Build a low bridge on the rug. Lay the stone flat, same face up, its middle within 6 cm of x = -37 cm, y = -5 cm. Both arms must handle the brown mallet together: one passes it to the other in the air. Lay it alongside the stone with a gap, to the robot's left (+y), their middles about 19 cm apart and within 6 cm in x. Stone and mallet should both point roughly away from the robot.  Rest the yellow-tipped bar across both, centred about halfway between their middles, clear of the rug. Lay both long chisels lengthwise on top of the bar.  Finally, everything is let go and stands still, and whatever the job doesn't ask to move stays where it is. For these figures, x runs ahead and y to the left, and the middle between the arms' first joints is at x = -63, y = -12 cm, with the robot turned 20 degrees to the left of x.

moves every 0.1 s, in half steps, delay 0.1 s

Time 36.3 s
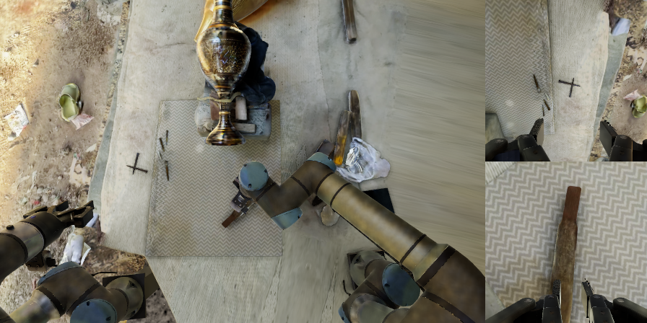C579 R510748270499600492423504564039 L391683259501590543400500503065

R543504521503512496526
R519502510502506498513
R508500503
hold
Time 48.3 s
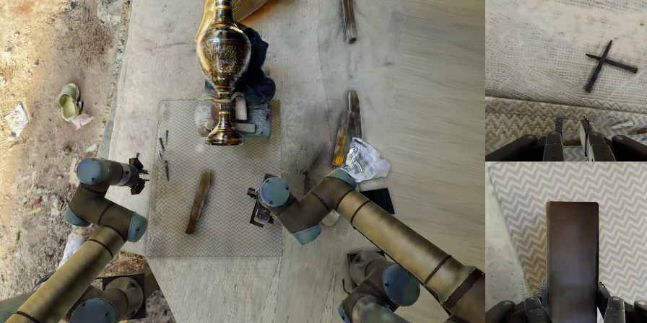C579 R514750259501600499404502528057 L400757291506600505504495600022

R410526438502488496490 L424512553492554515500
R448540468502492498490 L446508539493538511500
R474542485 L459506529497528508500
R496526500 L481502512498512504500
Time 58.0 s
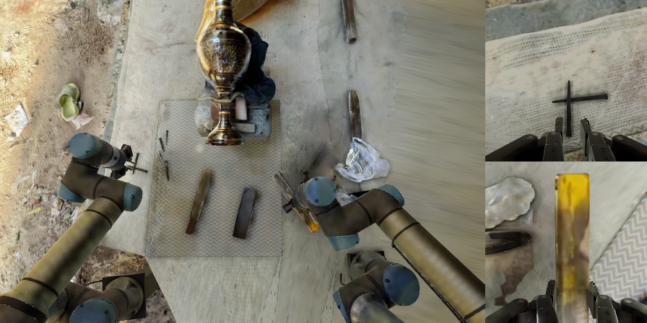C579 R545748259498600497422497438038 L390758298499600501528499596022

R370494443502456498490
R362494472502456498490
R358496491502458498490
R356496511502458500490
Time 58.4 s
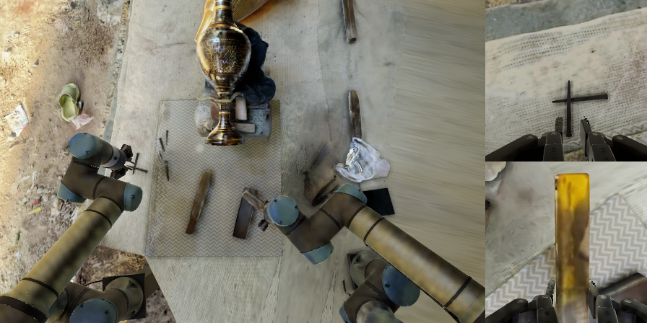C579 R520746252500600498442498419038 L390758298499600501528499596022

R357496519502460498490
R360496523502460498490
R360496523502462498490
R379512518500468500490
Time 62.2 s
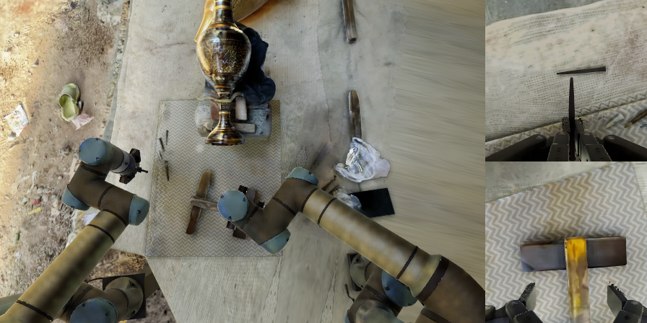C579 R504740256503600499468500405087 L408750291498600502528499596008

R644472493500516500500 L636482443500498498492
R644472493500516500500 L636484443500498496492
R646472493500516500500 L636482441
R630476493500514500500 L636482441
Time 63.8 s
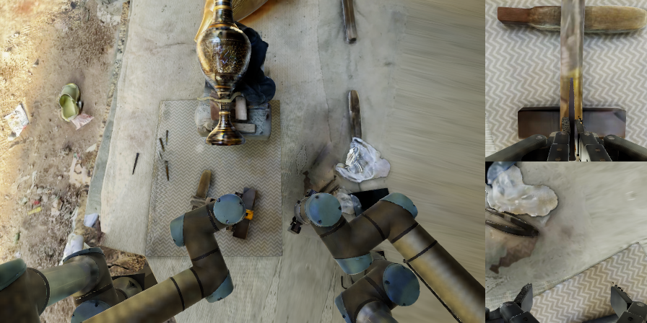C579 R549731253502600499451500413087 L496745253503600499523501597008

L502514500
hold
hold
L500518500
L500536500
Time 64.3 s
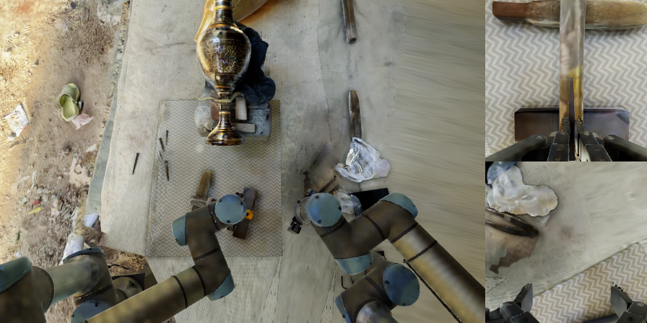C579 R549731253502600499451500413087 L496747253503600499523501597008

L500540500
L500532500
L500524500
L500522500
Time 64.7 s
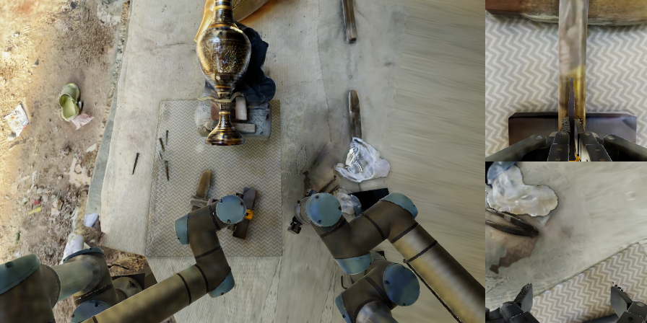C579 R549731253502600499451500413087 L496753253503600499523501597008

L500514500
L500506500
L500502500502500500514
L500500502502500500514
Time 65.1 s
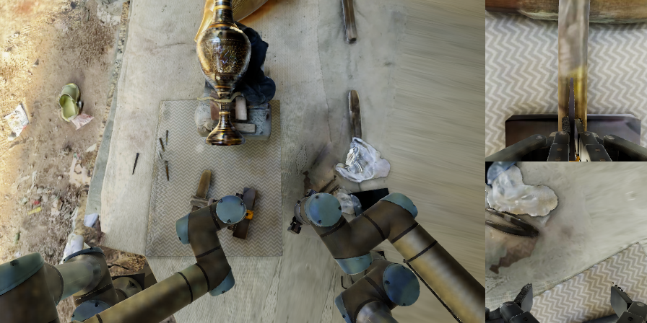C579 R549731253502600499451500413087 L496755254503600499523500597008

L502500500502500500514
hold
hold
hold
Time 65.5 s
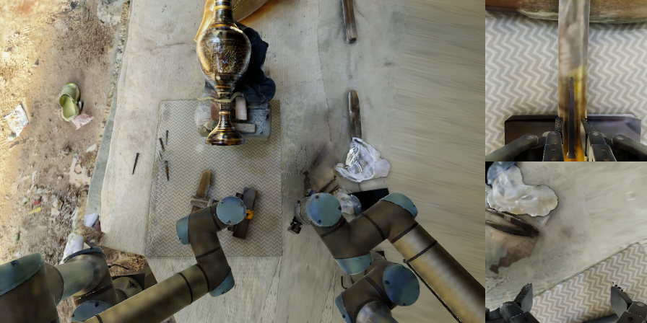C579 R549731253502600499451500413087 L496755253503600500523500597022

hold
L500480500
L500460500
L483432508500494500500
L468420516498488500500
L426446537498468500500
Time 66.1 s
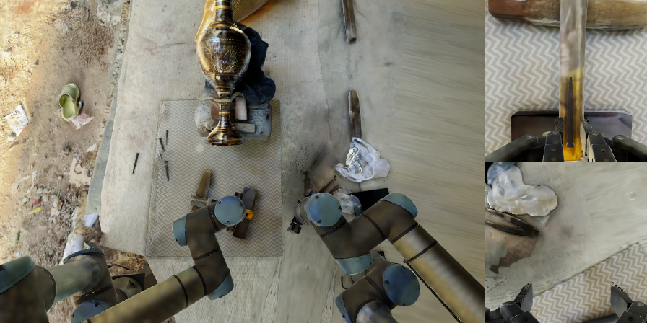C579 R549731253502600499451500413087 L493745255503600500520500598022

L395484549498456500500
L370516558500446502500
L372520560500446502500
L372524560498444502500
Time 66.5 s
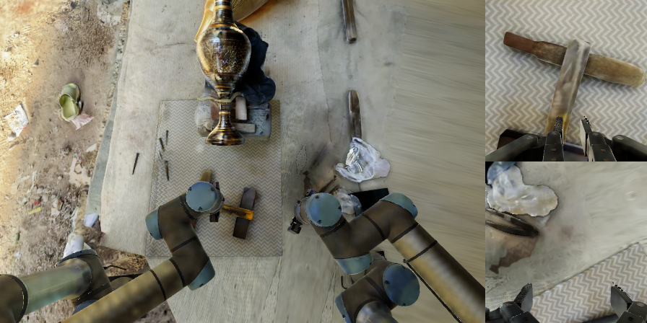C579 R549731253502600499451500413087 L473744264503600500490500599022

L372524560498444500500
L372524558498446500500
L372524558498446502500
L372524558498446502500
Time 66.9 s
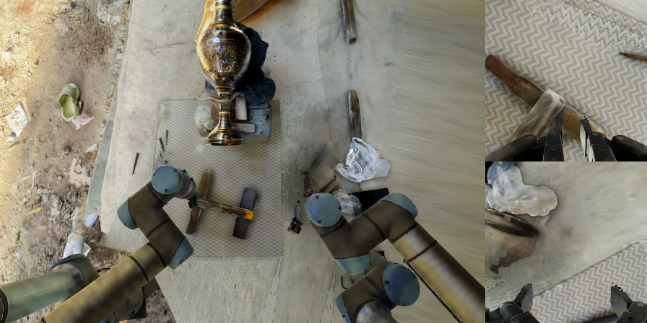C579 R549731253502600499451500413087 L449748275502600500456501590022

L372524558498446502500
L372526558498446502500
L370528558498446502500
L372528558498446502500
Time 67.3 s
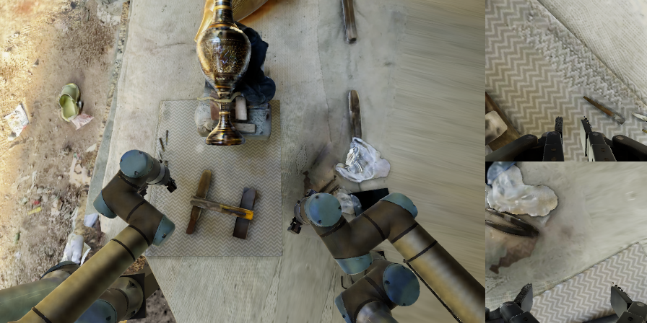C579 R549731253502600499451500413087 L426752286501600499428501569022

L372526560498446502500
L374524559498446502500
L374524559498446502500
L389522551498452500500
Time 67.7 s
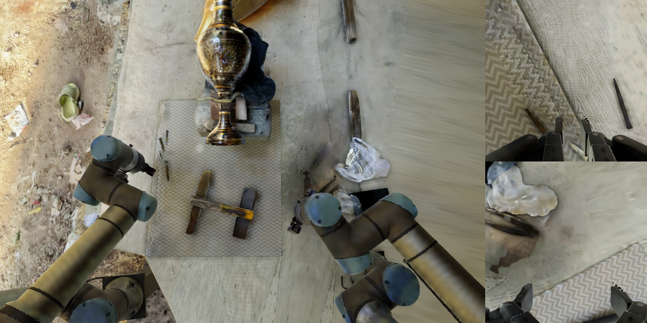C579 R549731253502600499451500413087 L402756297500600499408501540022

L403520546498458500500
L431516530500470500500
L448512522500478502500
L475508509500490500500
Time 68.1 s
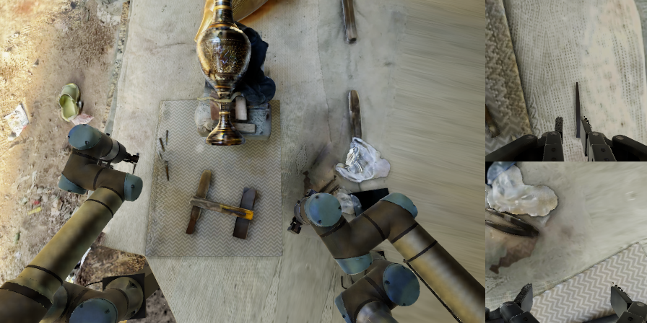C579 R549731253502600499451500413087 L387759304500600499402500519022

L489504505
hold
hold
L498504498
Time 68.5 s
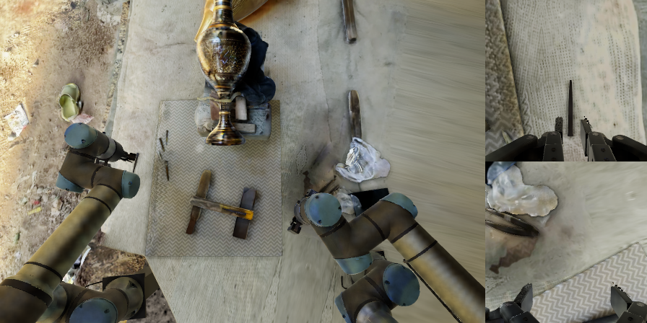C579 R549731253502600499451500413087 L387760304501600499402501518022

L498504498
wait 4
L500520498500500496500
L498538498499500492500
L498560498499500490500
L498568500499500490500
L500562500
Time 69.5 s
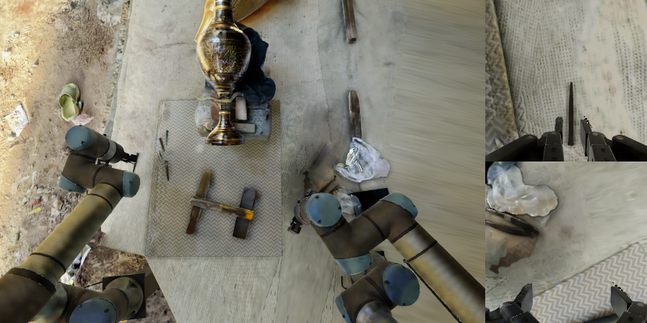C579 R549731253502600499451500413087 L386769304506600498402506518022

L500548500
L502532498
L502526498
L502514500
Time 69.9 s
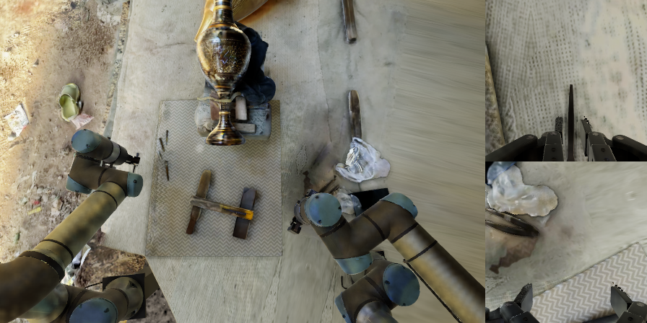C579 R549731253502600499451500413087 L386776304507600498402508518022

L502506500
L502500500500500500478
L502500502500500500478
L502500502500500500480
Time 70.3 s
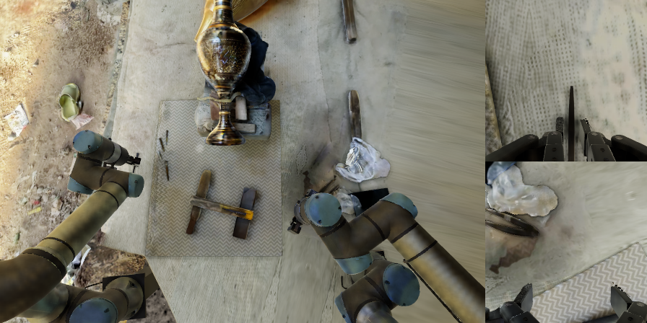C579 R549731253502600499451500413087 L386777304507600498402508518008

L502500502500500500492
L500500500500500500492
L500500500500500500492
L500480500
L500460500
L500424502
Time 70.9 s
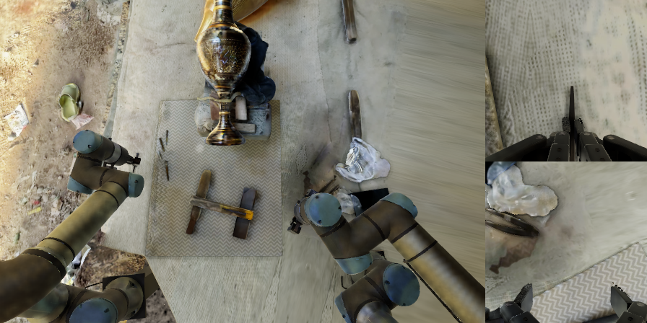C579 R549731253502600499451500413087 L386774304507600497402508518008

L502404502
L525388489502514500492
L550386476502528500493
L587416455504550502493
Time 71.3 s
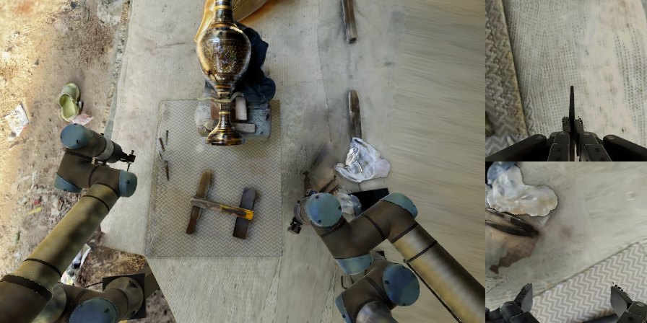C579 R549731253502600499451500413087 L391756302507600497404508525008

L608448445504562502493
L623476433504570500493
L621478435504570500493
L621480433506570499493
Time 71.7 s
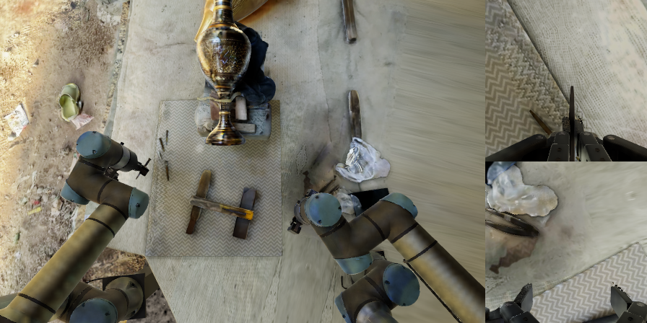C579 R549731253502600499451500413087 L412749291506600497422506562008

L621480433506570499493
L623480433504572500493
L623480433504572500493
L621482433504572500493
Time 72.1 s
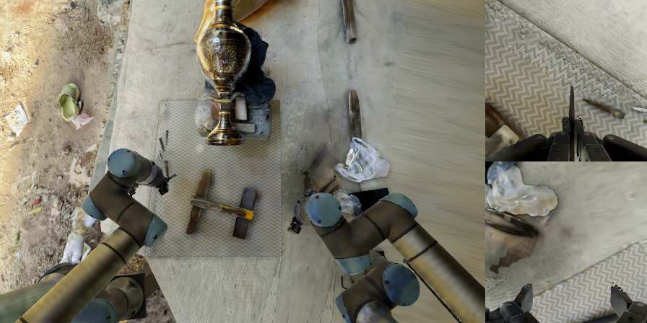C579 R549731253502600499451500413087 L435745279504600497458504591008

L621480433506570499493
L621482435504570502493
L621478437506568499493
L604496445504558500493
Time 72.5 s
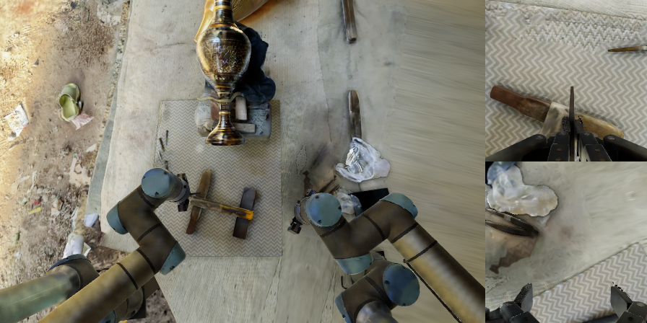C579 R549731253502600499451500413087 L457742266503600499502501600008

L585516454504550500493
L550532476502528500493
L523538489500514500493
L502526500
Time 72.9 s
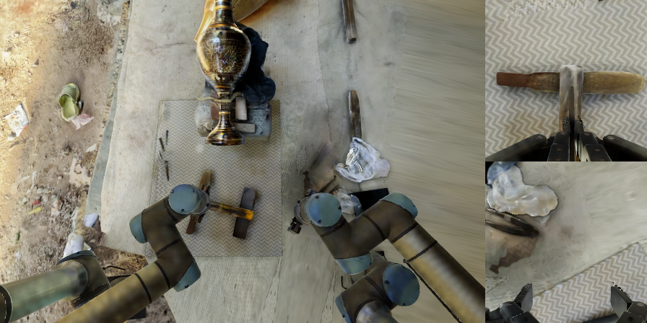C579 R549731253502600499451500413087 L468746260504600499524500597008

L500512500
hold
hold
L498518500
L498536500500502500493
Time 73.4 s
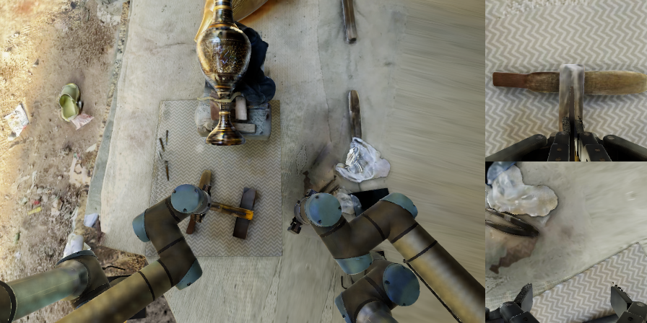C579 R549731253502600499451500413087 L469748260503600499524500597008

L498540500
L498532500
L498524500
L498522500
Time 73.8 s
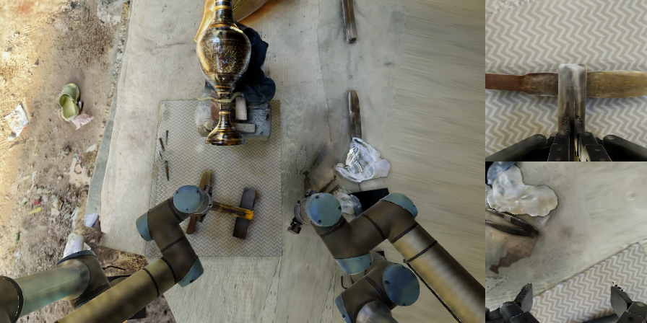C579 R549731253502600499451500413087 L468755260503600499525500597008

L498512500
L498506500
L498502500500502500515
L498500500500502500515
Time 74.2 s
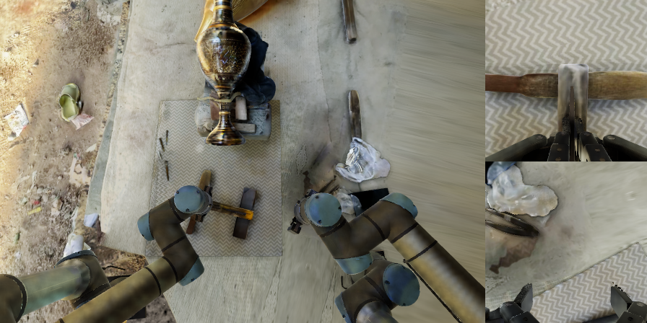C579 R549731253502600499451500413087 L468756260503600499525500597008

L498500500500502500515
hold
hold
hold
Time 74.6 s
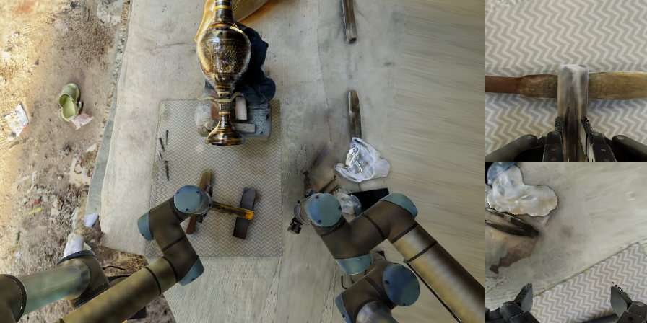C579 R549731253502600499451500413087 L468756260503600499526500597022

L500478500
L500458500
L488422501
L476402501
L432402500502500500540
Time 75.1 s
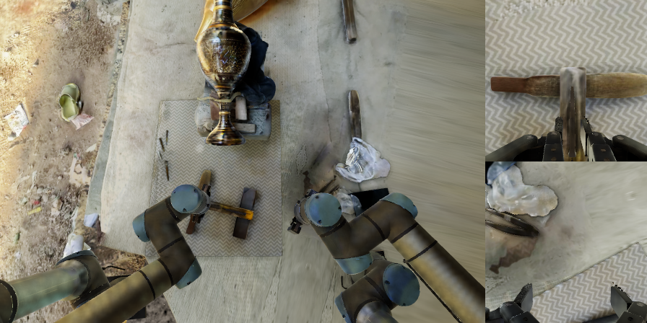C579 R549731253502600499451500413087 L466745260503600499526500597022

L397418498502500500540
L381440498500500500540
L393450499500500500540
L423466499500500500537
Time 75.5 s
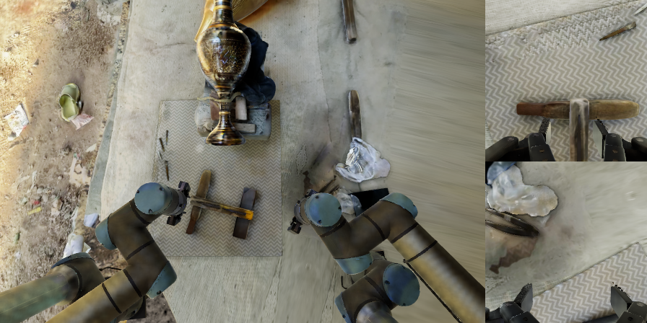C579 R549731253502600499451500413087 L445731260503600499526500597070

L443474499500500500524
L474488499500500500511
L488494499
hold
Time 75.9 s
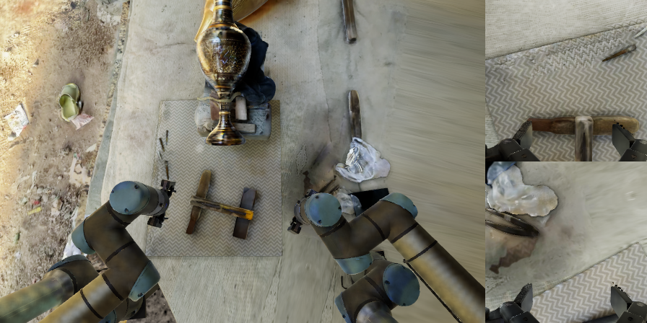C579 R549731253502600499451500413087 L440729260503600499526500597087

hold
hold
hold
hold
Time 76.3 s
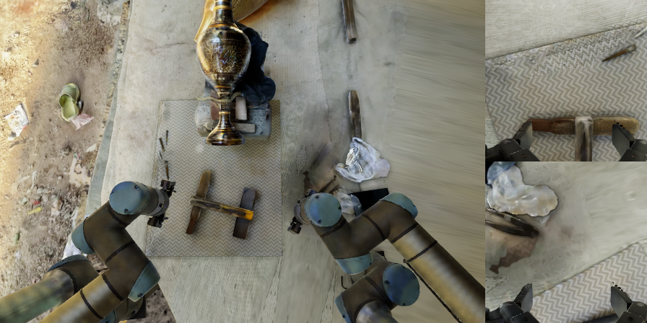C579 R549731253502600499451500413087 L440729260503600499526500597087

hold
hold
hold
hold
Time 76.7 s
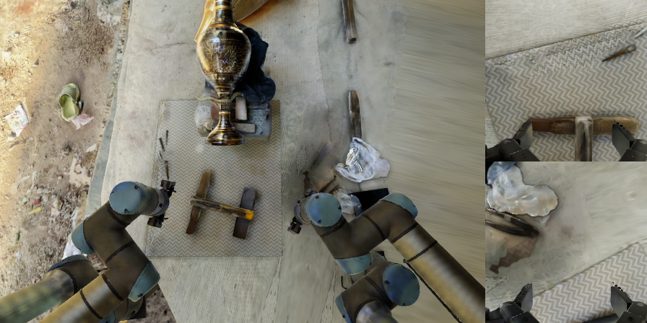C579 R549731253502600499451500413087 L440729260503600499526500597087

hold
hold
hold
hold
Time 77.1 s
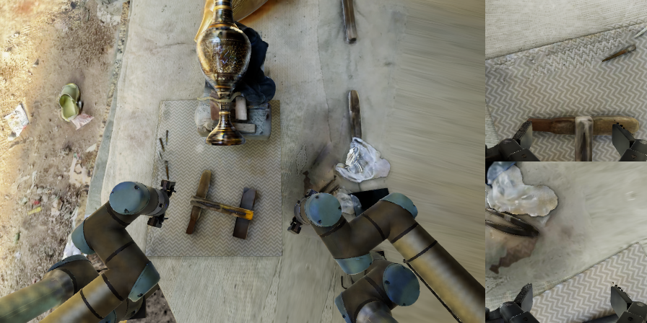C579 R549731253502600499451500413087 L440729260503600499526500597087

done
